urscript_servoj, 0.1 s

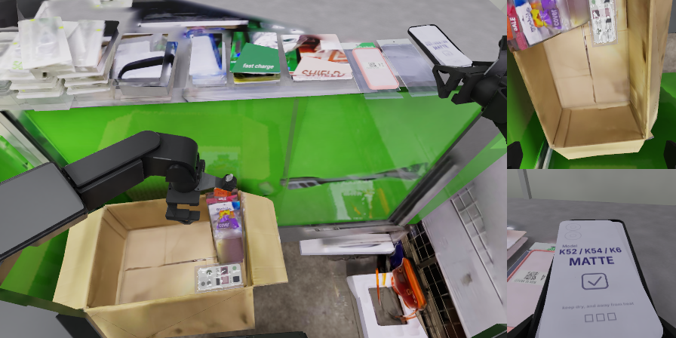R joints 39 123 -46 -71 -114 3 21, 601 -441 765, 97 15 -18, 15 -99 0, 78. L joints 129 -33 -123 93 113 -45 -81, 406 163 550, -1 6 -100, -100 5 1, 99. Camera 92 50 1140, 56 -6 -83, -6 -100 3
servoj([0.6752, 2.1543, -0.8033, -1.2394, -1.9886, 0.0447, 0.3586]) # right
rq_move(57) # right
servoj([2.2440, -0.5692, -2.1444, 1.6147, 1.9760, -0.7830, -1.4124]) # left
rq_move(2) # left

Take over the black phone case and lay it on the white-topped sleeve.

servoj([0.7792, 2.2229, -0.8134, -1.1698, -2.0011, -0.0252, 0.3168]) # right
rq_move(73) # right
rq_move(1) # left
